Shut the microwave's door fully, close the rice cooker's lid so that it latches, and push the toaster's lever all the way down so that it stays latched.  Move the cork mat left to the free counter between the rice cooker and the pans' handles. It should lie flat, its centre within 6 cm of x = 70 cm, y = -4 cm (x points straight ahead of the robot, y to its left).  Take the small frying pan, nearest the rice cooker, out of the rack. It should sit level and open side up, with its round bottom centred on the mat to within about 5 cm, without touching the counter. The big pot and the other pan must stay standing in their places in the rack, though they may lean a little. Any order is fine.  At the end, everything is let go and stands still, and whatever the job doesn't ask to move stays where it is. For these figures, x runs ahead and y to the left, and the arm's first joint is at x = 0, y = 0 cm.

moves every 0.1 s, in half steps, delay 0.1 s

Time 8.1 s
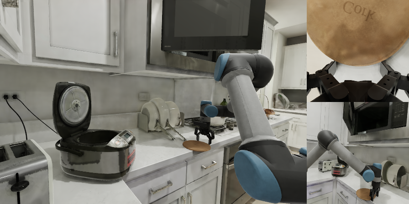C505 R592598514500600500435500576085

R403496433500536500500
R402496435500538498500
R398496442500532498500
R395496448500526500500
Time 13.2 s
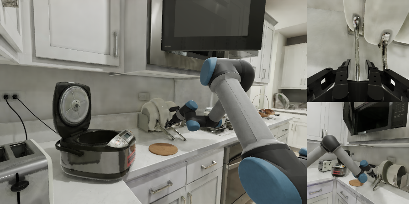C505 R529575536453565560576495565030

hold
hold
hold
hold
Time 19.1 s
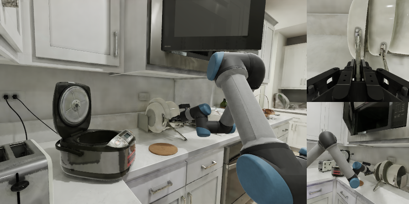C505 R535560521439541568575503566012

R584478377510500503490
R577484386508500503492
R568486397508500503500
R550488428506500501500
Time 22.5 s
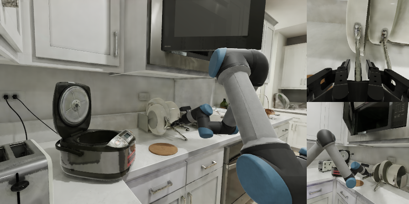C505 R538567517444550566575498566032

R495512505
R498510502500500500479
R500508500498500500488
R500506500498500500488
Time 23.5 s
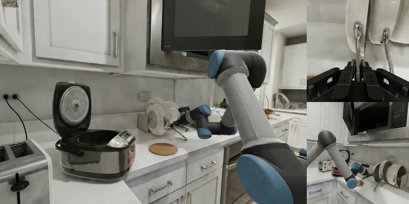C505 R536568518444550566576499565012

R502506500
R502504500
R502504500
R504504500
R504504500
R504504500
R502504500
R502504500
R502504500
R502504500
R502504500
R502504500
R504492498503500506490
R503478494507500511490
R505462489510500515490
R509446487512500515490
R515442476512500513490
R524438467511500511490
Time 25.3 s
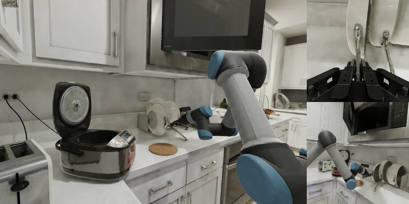C505 R537565517442546567576501565012

R532446452511500511490
R541454439511498509490
R550464426513498509490
R556470417513498507490
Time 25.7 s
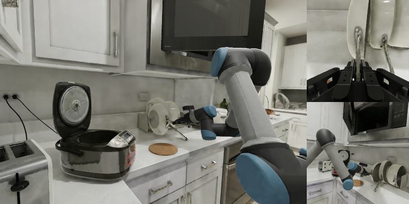C505 R541561511440541568576502565012

R555474419513500507490
R551478421513500505490
R538478443510500503490
R524478461508500501490
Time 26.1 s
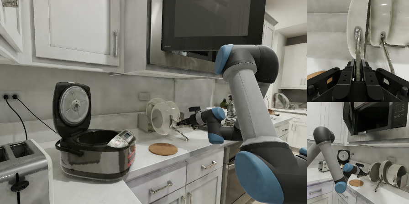C505 R547561501439538570576502565012

R514480478506498501490
R507480489506498501490
R503480496506498501490
R502480498506498499490
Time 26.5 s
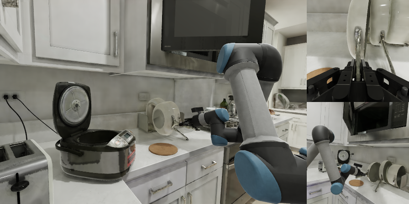C505 R549560499439537570576502565012

R502480500
R500486500
R500490500
hold
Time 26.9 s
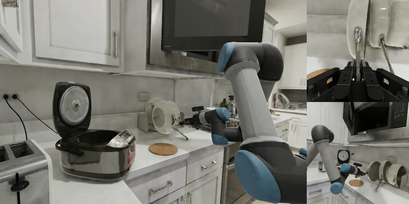C505 R549558499438536570575500566012

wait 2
R500506500
R500506500
R500506500
R500506500
R500506500
R498504500
R498504500
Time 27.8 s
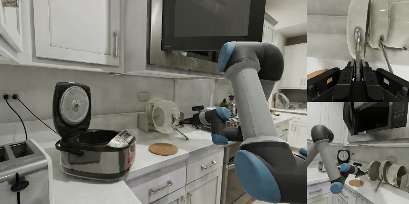C505 R549558499438535570575500566012

hold
hold
hold
hold
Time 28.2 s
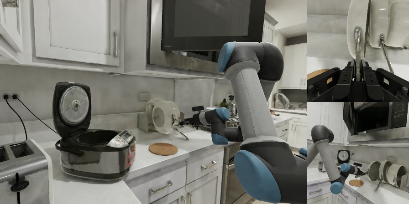C505 R549558499438536570575500566012

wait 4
R506496481507498491490
R510496463514496480490
R516494432524492463490
R521490407534490450490
R522494395541490441490
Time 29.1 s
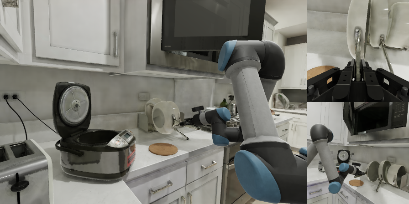C505 R549558495440537571574492567012

R521496391547488436490
R515504393548490434490
R510510398550490434490
R506514401552490433490
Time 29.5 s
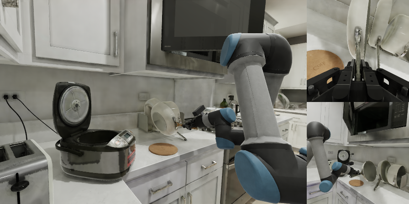C505 R552558483446539575565462566012

R503516405552490433490
R501518405554490433490
R501520405552490433490
R499524407554492433490
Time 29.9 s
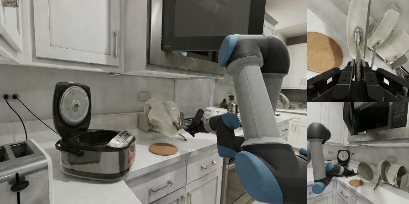C505 R552561470454535582545429555012

R499528409555492435490
R500536413555492435490
R500542417555492437490
R501548421555492437490
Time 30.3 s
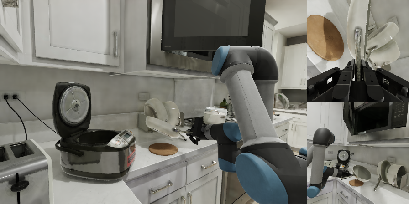C505 R552564461459528587524412540012

R499552424555490439490
R498562436546492448490
R500570448537494459490
R500572464525496473490
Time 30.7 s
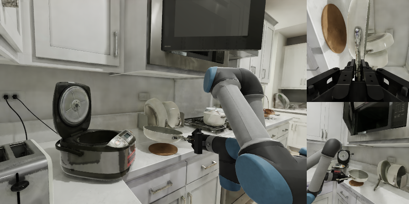C505 R552570453461519590499402520012

R499570476516498484490
R500558486509500491490
R501548492503500496490
R501532494
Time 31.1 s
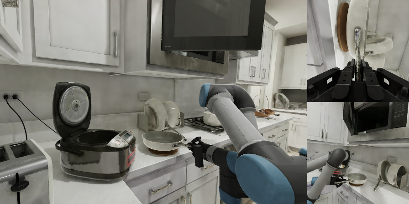C505 R552579450462514591490401512012

R500518496
R500510498
hold
hold
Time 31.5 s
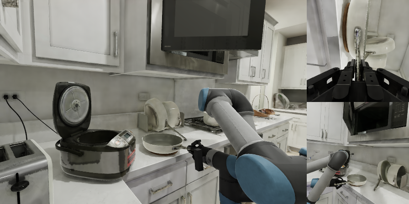C505 R552582449462515591490401512012

hold
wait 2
R500498498500500500533
R500498498500500500533
R500498498500500500533
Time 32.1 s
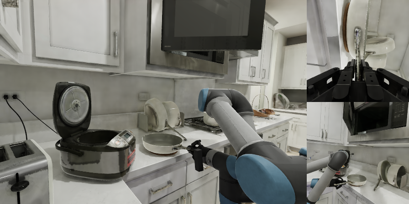C505 R552582449462514591490401511012

R500500498500500500533
R500500500500500500526
R500502500500500500512
hold
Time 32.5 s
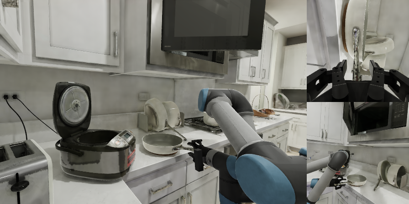C505 R552581449462514591490401511045

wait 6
R484502488
R469500476
R449498460
R435494447
R426480436
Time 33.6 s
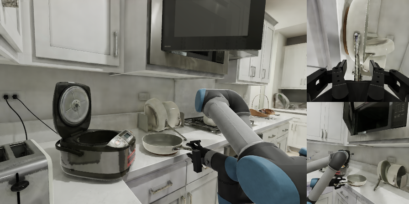C505 R549582447462514591490401511045

R421466427
R429458430
R438456435
R456466453
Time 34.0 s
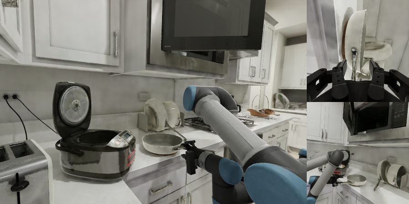C505 R540579439462514591490401511045

R472476469
R486484484
R493490491
R498492496
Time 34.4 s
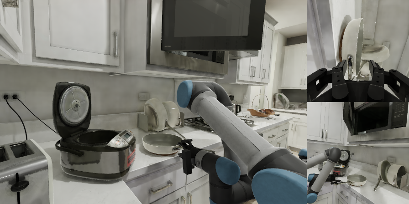C505 R536576434462514591490401511045

R500494498
hold
hold
hold
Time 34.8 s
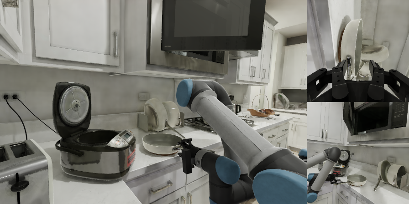C505 R535575434462514591490401511045

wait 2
R502482502497502510500
R504464500495506523500
R508428499491510543500
R510400499489514560500
R512376499487516574493
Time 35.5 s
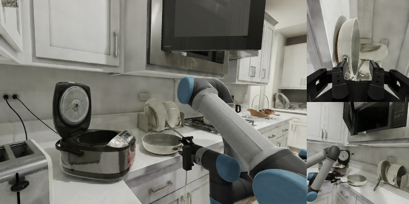C505 R536570434463512592501401513045

R512358497486518582493
R514350496484520588491
R513344494483522593490
R521338493485522592493
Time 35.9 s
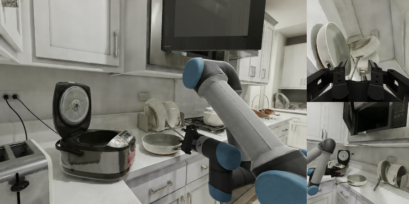C505 R537553434467505594536408518038

R527332493485524594494
R543322491491528592492
R559314489493532590493
R577310485498536583490
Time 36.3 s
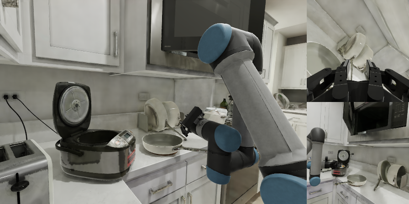C505 R541535434475500597566427517033

R593310483501538576491
R607312481506540568489
R616314480509542561490
R625318481510544553489
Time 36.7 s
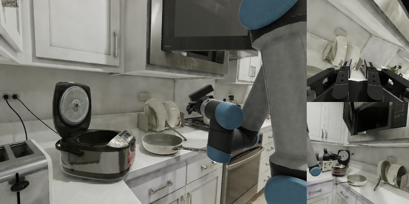C505 R551513432492495600588452505024

R631320480512546549491
R637324480513548543490
R639324479513548541491
R641326479513548539490
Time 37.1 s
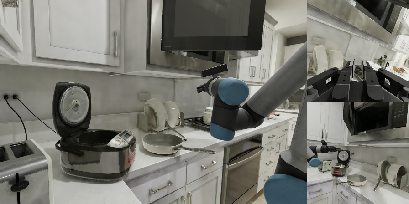C505 R566492431512491599595472486015

R641326479513548539491
R635330484512546537491
R629332487512542533492
R617338498509534527494
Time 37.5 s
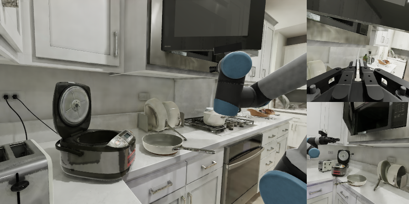C505 R583471429532490594593488466006

R606342507509528521495
R591348523506520515500
R580354533503512510500
R565372537503508506500
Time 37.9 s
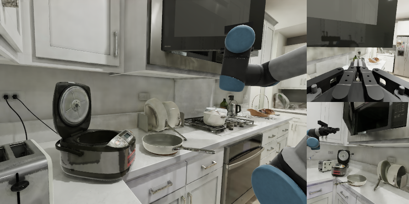C505 R597451430546491589589499454001

R553388536
R537420526
R524446517
R513468509
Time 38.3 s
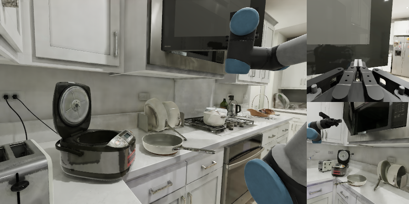C505 R602440434547491588588500453001

R507482505
R502490502
R502492502
R500494500
